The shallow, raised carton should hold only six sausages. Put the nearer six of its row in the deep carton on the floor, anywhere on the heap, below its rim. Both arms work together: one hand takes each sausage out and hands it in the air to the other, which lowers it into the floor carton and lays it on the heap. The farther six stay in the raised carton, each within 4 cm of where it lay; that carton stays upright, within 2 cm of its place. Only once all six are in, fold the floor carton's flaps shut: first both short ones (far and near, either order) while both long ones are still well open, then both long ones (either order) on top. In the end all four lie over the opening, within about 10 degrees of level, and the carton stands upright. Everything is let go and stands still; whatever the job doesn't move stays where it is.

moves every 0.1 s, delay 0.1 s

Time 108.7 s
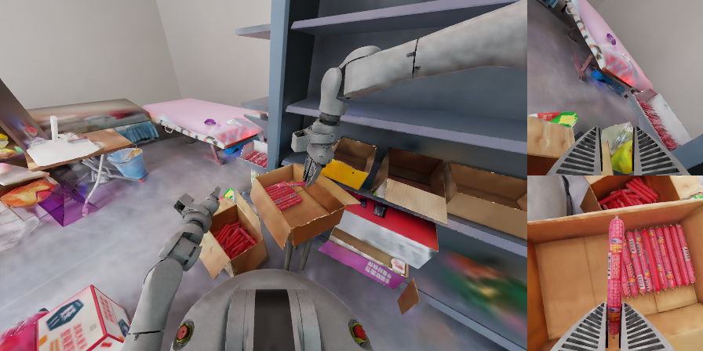C536 R542598374491599505483494598015e601500303 L443621391499524597566427519040e437606221 E500536

R498497499 L497500499
R498498499 L498501499
R497498499 L498501499
R497498499 L498501499
R498499499
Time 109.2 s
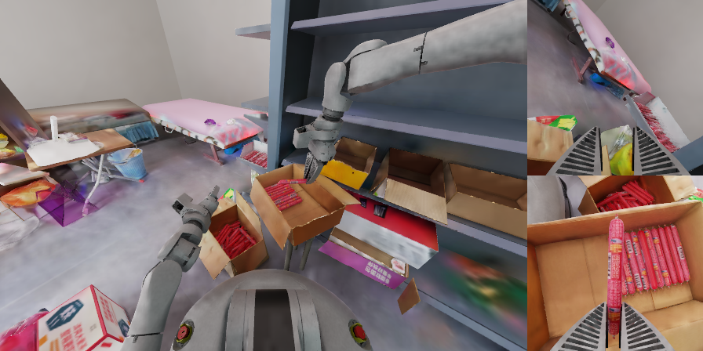C536 R542598374491599505483494598015e602499303 L443621391499524597566427519040e437606220 E500536

hold
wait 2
R484499503500503503500 L499497501
R470499507500506506500 L499495501
R465502510500508507500 L500493501
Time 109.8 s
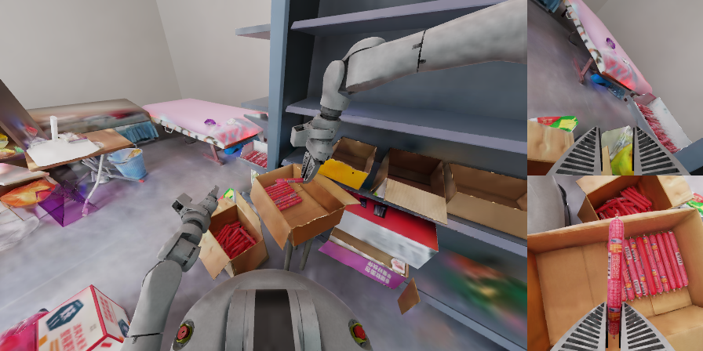C536 R535596374486599505487493599015e600500304 L442620391498524597566428520040e437606220 E500536

R479504506500505504500 L502496501
R479504506500505504500 L502496501
R470502509500507506500 L502495501
R465503510500508506500 L502493502
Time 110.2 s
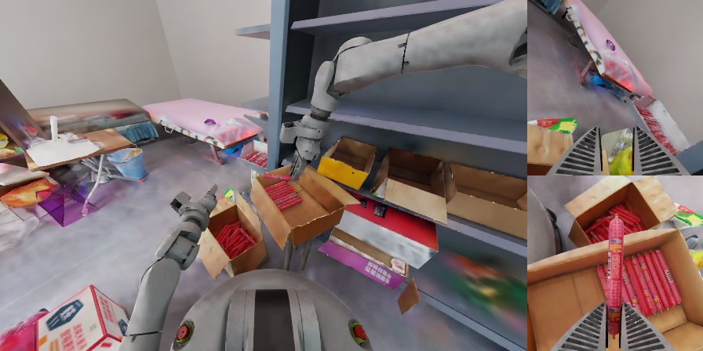C536 R524596377478597506496493600015e596502307 L441618391497524597566428520040e437606221 E500536

R478504506500505503500 L502495502
R478504506500505504500 L502496501
R470503509500507506500e490516510 L502495501
R466504510500508507500e487519512 L502494501501501500500
